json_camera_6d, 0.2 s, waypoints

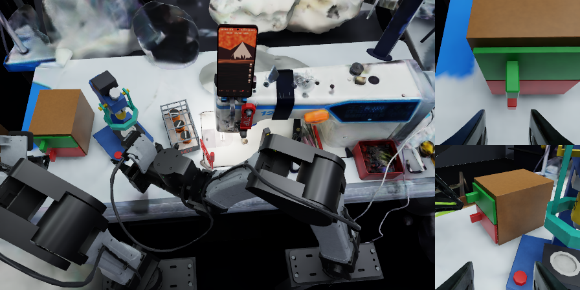R -219 23 777, -85 -35 39, 50 -76 41, 45. L -433 36 813, -4 -39 92, 100 -2 3, 34. Camera 826, 0 -47 -88
{"right": {"position": [-0.219, 0.023, 0.777], "rotation": [-0.160, -0.544, -0.824, 0.499, -0.765, 0.408], "gripper": 0.045}, "left": {"position": [-0.433, 0.036, 0.813], "rotation": [-0.009, -0.920, -0.392, 0.999, -0.023, 0.031], "gripper": 0.034}}

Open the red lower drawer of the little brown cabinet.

{"right": {"position": [-0.219, 0.023, 0.777], "rotation": [-0.161, -0.543, -0.824, 0.499, -0.765, 0.407], "gripper": 0.046}, "left": {"position": [-0.430, 0.036, 0.840], "rotation": [-0.017, -0.929, -0.370, 1.000, -0.022, 0.010], "gripper": 0.035}}
